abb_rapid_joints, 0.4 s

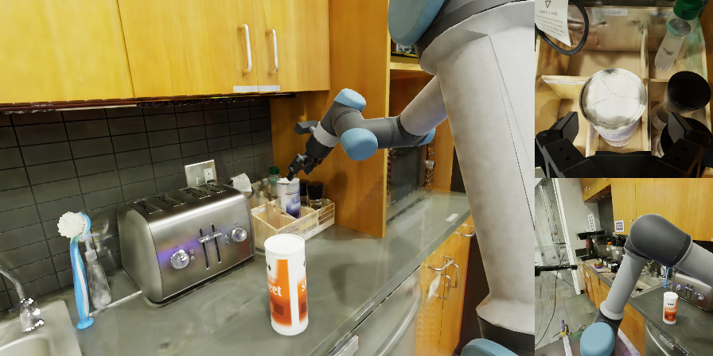R joints -216 -64 96 -154 -65 -34, 723 -232 210, 64 7 -77, 10 -100 0, 85. Camera 100 419 438, 74 -62 -25, -65 -75 -8
MoveAbsJ [-216.1,-64.4,96.0,-153.6,-64.6,-34.4], vmax, fine, tool0;
g_MoveTo 84.6;

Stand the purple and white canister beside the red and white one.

MoveAbsJ [-213.6,-58.8,93.5,-157.6,-65.9,-32.0], vmax, fine, tool0;
g_MoveTo 85.0;
